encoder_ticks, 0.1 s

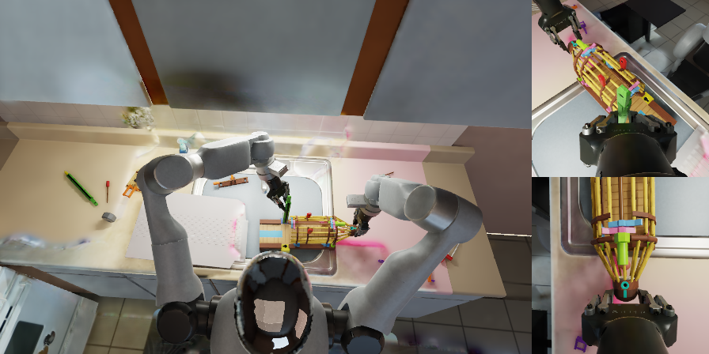R joints -103 -69 28 106 67 0 -41, 387 -321 70, -7 4 -100, 100 3 -7, 44. L joints 126 75 -74 -81 -69 -7 65, 422 -45 154, -31 -39 -87, -77 64 -1, 19. Camera -95 11 1228, 52 3 -85, 6 -100 1
874,1263,2362,3254,2815,2043,1576,44,3477,2897,1212,1123,1258,1967,2788,19

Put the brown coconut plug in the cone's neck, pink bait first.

874,1265,2361,3253,2814,2046,1576,61,3477,2897,1212,1123,1258,1967,2788,0
